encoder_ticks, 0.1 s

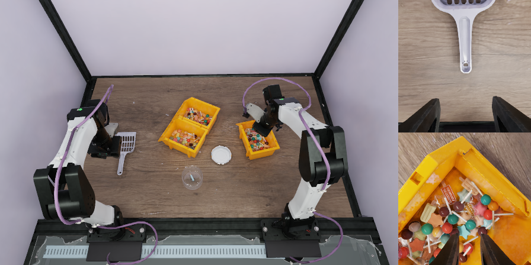R joints 8 103 72 -42 -8 -46, 384 -231 82, 26 16 -95, 80 -59 12, 18. L joints 5 85 67 -73 0 6, 240 332 135, -2 0 -100, 0 -100 0, 45. Camera -167 4 965, 52 1 -86, -1 -100 -1
2134,3218,2870,1569,1961,1522,18,2109,3016,2812,1217,2043,2118,45

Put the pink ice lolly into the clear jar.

2098,3306,2965,1484,1797,1249,19,2109,3016,2812,1217,2043,2118,45
